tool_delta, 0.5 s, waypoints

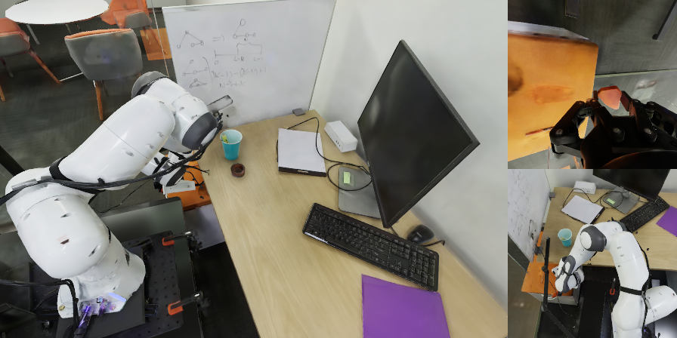R -385 962 717, -42 90 8, -82 -34 -45, 49. Camera 821, 3 74 67, 100 -4 0

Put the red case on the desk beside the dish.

R537509320504514497460
